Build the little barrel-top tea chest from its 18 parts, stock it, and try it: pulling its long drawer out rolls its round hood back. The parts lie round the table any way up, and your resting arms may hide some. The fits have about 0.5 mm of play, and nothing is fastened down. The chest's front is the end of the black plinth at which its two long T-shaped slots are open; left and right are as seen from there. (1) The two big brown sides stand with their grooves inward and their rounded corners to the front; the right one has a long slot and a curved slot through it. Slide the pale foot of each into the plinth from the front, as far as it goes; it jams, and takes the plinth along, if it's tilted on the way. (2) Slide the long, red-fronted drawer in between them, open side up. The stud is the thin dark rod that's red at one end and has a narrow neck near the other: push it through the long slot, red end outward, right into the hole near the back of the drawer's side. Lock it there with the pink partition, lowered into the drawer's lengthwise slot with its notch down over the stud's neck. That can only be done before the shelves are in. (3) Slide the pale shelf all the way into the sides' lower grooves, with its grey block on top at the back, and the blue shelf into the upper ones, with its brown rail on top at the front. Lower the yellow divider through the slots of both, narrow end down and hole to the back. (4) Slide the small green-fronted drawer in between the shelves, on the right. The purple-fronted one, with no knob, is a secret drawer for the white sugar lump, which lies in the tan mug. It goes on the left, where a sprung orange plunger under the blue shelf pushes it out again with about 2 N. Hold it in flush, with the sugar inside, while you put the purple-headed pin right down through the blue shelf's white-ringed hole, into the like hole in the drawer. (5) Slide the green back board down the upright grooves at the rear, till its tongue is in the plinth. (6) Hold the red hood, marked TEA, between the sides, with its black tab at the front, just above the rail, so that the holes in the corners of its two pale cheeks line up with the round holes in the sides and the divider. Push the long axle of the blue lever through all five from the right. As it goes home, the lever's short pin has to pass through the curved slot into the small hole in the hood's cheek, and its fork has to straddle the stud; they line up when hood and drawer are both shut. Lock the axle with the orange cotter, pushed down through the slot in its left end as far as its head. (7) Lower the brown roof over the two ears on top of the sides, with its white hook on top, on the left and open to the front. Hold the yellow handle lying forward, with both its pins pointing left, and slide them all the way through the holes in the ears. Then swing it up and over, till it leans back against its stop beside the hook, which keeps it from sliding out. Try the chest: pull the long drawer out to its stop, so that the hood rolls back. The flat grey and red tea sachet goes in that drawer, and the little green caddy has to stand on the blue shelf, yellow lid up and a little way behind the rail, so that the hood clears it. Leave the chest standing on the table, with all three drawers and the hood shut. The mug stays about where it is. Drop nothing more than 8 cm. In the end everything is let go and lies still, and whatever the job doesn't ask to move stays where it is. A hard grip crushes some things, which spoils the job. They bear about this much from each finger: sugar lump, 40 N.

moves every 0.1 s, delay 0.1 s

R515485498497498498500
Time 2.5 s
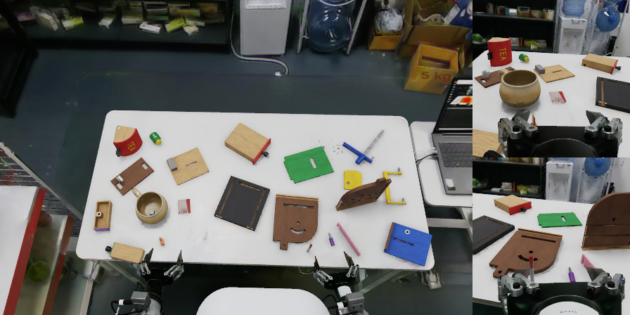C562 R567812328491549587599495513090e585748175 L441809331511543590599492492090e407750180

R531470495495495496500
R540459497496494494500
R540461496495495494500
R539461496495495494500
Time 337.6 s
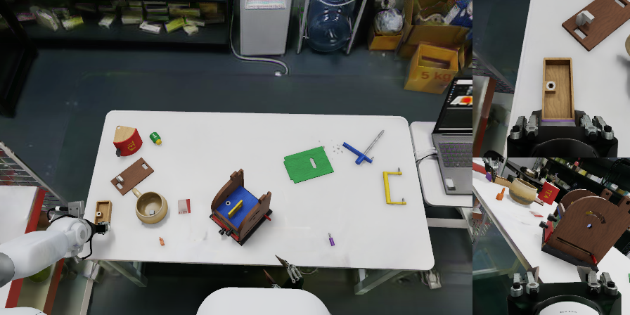C562 R520823323445531578561452563061e626738245 L377833356497593537600500506048e368687279

L501500501500500500460
L501500500500500500460
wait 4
L500488500
L500475500
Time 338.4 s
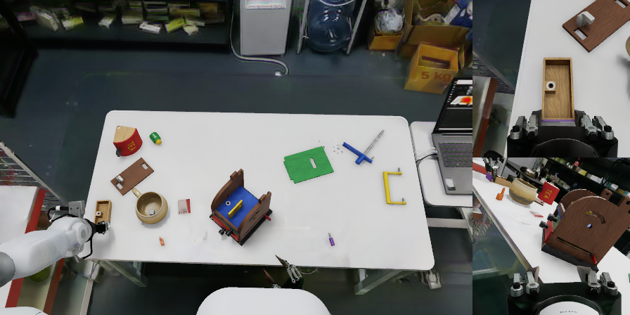C562 R520823323445531578561452563061e626738245 L378833356497593537600501506048e367687279

L500467502
L500467502
L513473500502503499490
L526478499502507500490
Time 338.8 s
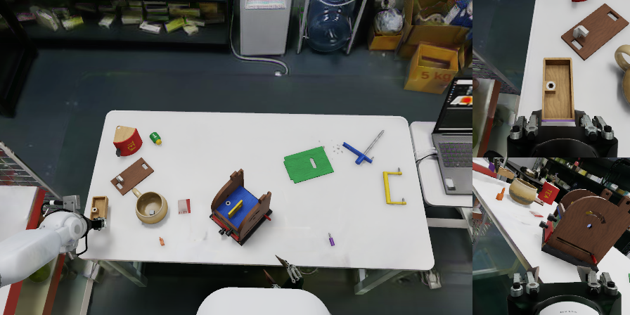C562 R520823323445531578561452563061e626738245 L379820356497593538600501504048e364683270

L534482495501508500490
L523487498502505499490e497500489
L522489495501505499490e496501488
L527488492501506500490
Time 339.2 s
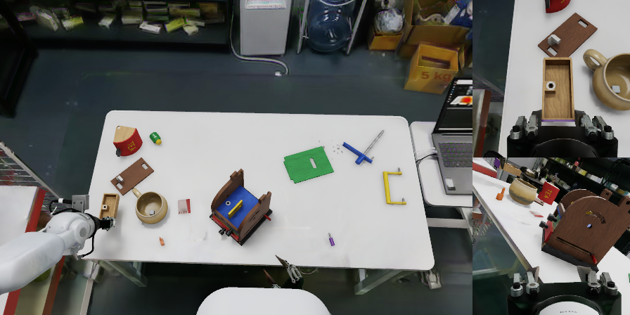C562 R520823323445531578561452563061e626738245 L389815355501592539600501496048e363682265

L535484493502508500490
L524490494501505500490
L523491494500505499490
L528490492500507500490
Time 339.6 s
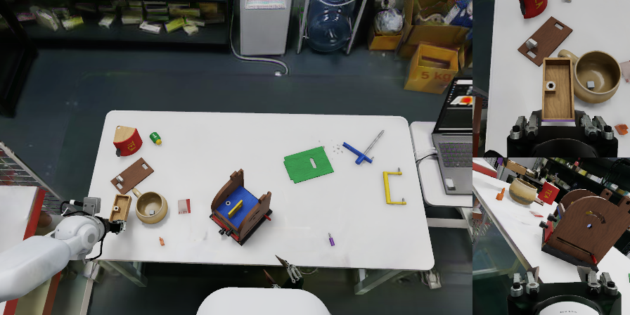C562 R520823323445531578561452563061e626738245 L400810351504592540599501486048e362681262

L534488492501508500490e503491502
L524492493501506500490e503490504
L523494494501506500490
L529494492500507500490
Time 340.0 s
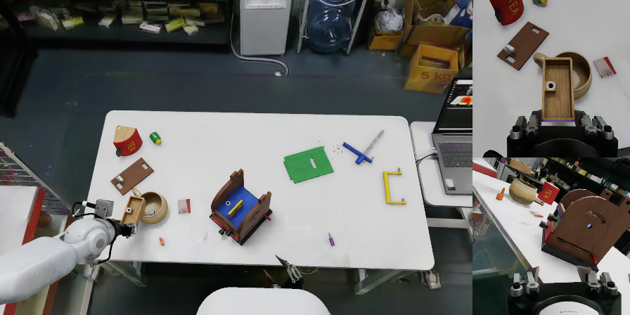C562 R520823323445531578561452563061e626738245 L411806348508591541597502477048e363678264

L536493490500508500490
L525495494500506500490
L525499493500506500490
L531500493500508500490
